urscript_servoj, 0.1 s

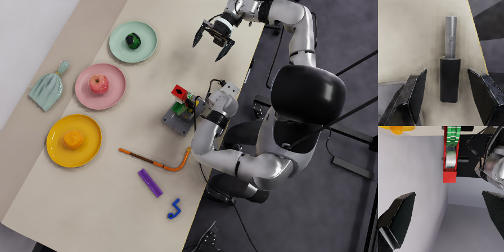R joints -83 -85 94 20 -82 21 -78, 297 -154 215, 19 96 -22, -98 19 -2, 80. L joints -79 13 -75 -9 -22 75 -45, 196 -72 24, -5 -27 -96, -95 31 -4, 48. Camera 153 304 972, 12 -27 -96, -91 -40 0
servoj([-1.4429, -1.4755, 1.6419, 0.3452, -1.4369, 0.3653, -1.3689]) # right
rq_move(5) # right
servoj([-1.3800, 0.2229, -1.3010, -0.1564, -0.3809, 1.3062, -0.7924]) # left
rq_move(107) # left

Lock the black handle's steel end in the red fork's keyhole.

rq_move(1) # right
servoj([-1.3594, 0.2160, -1.3233, -0.1338, -0.3696, 1.2739, -0.7840]) # left
rq_move(108) # left
